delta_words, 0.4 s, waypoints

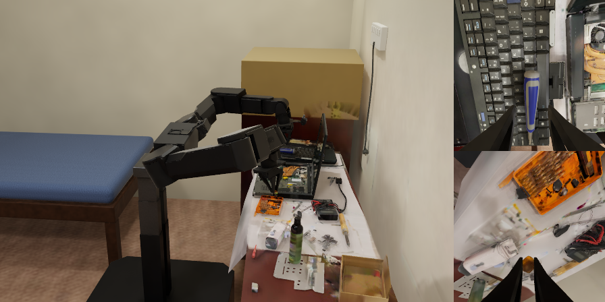R 163 686 1495, 20 98 -4, 75 -13 65, 12. L 279 704 2068, 18 98 -3, -28 2 -96, 37. Base. Camera 807, 0 34 94, 100 0 0

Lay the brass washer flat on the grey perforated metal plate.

R left 5 near 45 tipnear 1 ccw 6 tipright 1 close 12 L left 3 up 6 tipright 2 open 1 B500500500
